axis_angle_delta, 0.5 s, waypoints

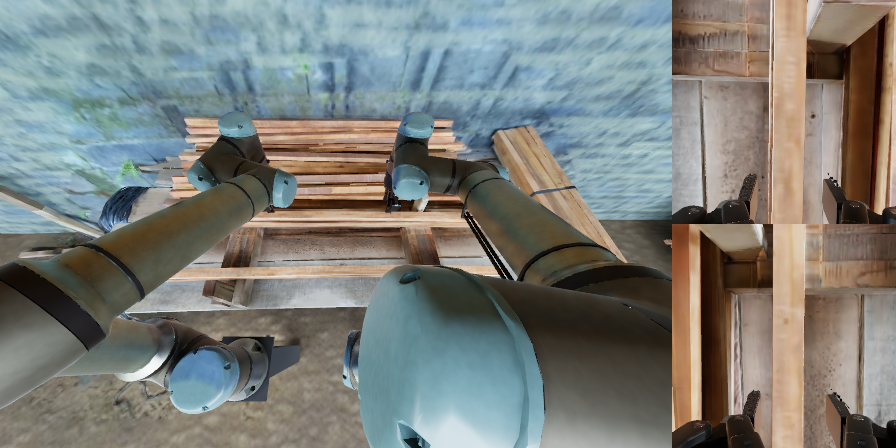R 491 -208 213, 0 0 -100, -100 -1 0, 48. L 491 202 212, 0 0 -100, 100 1 0, 49. Camera 66 -27 826, 49 0 -87, 0 -100 0

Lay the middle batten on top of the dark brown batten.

right position: 0.1 0.0 2.9; rotation: 0.09 -0.90 -0.43 0.1
left position: 0.0 0.0 3.0; rotation: -0.31 -0.94 -0.11 0.1; gripper: 4.9
